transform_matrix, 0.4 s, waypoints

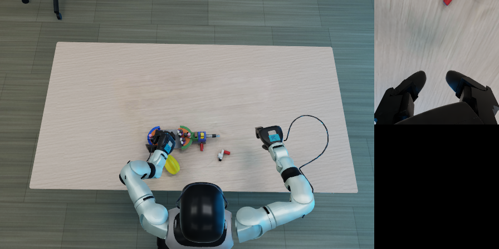R 323 -262 149, 1 1 -100, 90 44 2, 30, tips -11 63 126, -11 100 124, -47 42 56. L 336 188 58, 40 58 -70, 66 -72 -21, 89, tips 18 26 125, 20 132 131, 46 40 54. Camera 59 57 1200, 30 0 -95, 3 -100 1
right matrix: -0.445 0.895 0.014 0.323 0.895 0.445 0.013 -0.262 0.006 0.018 -1.000 0.149; gripper: 0.030; thumb: -0.011 0.063 0.126; index: -0.011 0.100 0.124; middle: -0.047 0.042 0.056
left matrix: 0.630 0.664 0.403 0.336 0.381 -0.716 0.584 0.188 0.677 -0.214 -0.704 0.058; gripper: 0.089; thumb: 0.018 0.026 0.125; index: 0.020 0.132 0.131; middle: 0.046 0.040 0.054

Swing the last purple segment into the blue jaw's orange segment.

right matrix: -0.444 0.896 0.016 0.323 0.896 0.444 0.013 -0.262 0.005 0.020 -1.000 0.149; gripper: 0.036
left matrix: 0.625 0.672 0.398 0.337 0.392 -0.710 0.585 0.190 0.676 -0.209 -0.707 0.052; gripper: 0.094; thumb: 0.018 0.027 0.125; index: 0.020 0.131 0.131
